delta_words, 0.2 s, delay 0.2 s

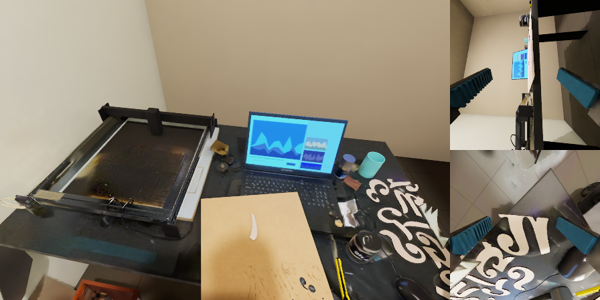R 680 654 153, 0 100 1, -79 0 -61, 92. L -85 675 67, 69 -10 71, 2 99 12, 92. Base. Camera 687, 0 66 75, 100 -1 0

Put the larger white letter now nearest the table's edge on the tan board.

R right 1 down 5 tipaway 0 L right 0 tipaway 0 B500500500
